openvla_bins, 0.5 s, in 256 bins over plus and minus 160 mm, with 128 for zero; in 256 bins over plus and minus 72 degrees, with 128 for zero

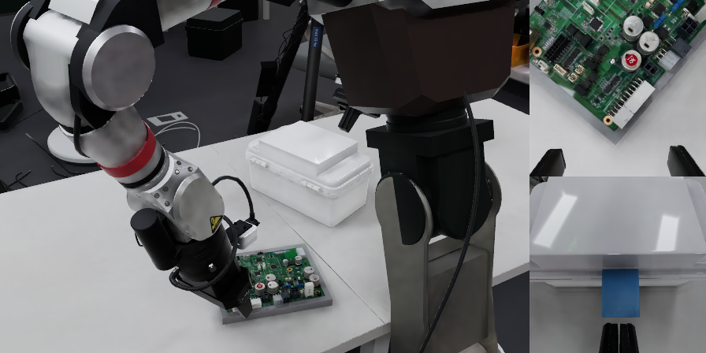R 188 -118 1303, -48 87 -8, -73 -35 59, 0. L -68 197 902, 20 67 72, 82 29 -49, 78. Camera 691, 0 -86 -52

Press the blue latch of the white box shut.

117 132 119 128 128 129 0 127 126 131 128 129 129 229
